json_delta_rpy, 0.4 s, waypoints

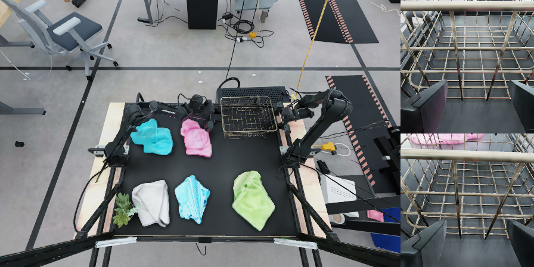R 221 -381 61, -3 90 -43, 100 4 0, 56. L 244 -94 61, 2 -92 -38, -100 -2 1, 56. Camera -247 14 910, 42 0 -91, 0 -100 0

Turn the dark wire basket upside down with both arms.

{"right": {"position": {"x": 0.1, "y": 15.3, "z": -7.5}, "rotation": {"roll": -0.1, "pitch": 0.1, "yaw": -0.1}, "grip": 0.20}, "left": {"position": {"x": 1.6, "y": -19.6, "z": -7.5}, "rotation": {"roll": 0.1, "pitch": -0.3, "yaw": 0.2}, "grip": 0.19}}
